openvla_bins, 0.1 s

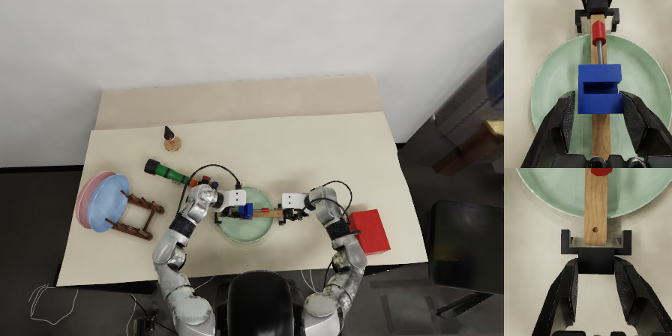R 126 150 1015, -50 38 78, -1 -90 43, 32. L -31 134 984, 65 32 69, 0 91 -42, 41. Camera 1023, 1 -43 -90

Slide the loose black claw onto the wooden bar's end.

126 128 128 128 128 128 0 128 128 128 128 128 128 0
